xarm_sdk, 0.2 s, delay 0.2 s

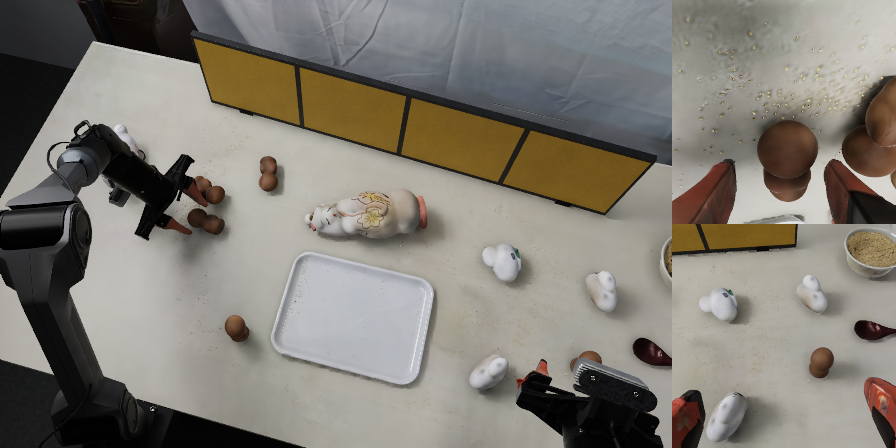R 203 -320 228, 74 -10 -66, -12 -99 2, 99. L 376 331 39, 3 -51 -86, 97 -18 14, 50. Camera -8 -48 985, 42 11 -90, 26 -97 0
right.set_servo_cartesian([203.2, -319.8, 228.3, 177.9, -48.6, -5.2])
right.set_gripper_position(844)
left.set_servo_cartesian([376.0, 331.5, 38.8, 170.9, 29.3, 75.0])
left.set_gripper_position(423)

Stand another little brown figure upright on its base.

right.set_servo_cartesian([203.2, -319.9, 228.3, 177.9, -48.6, -5.2])
right.set_gripper_position(848)
left.set_servo_cartesian([378.6, 328.5, 22.8, 171.6, 28.2, 75.5])
left.set_gripper_position(412)
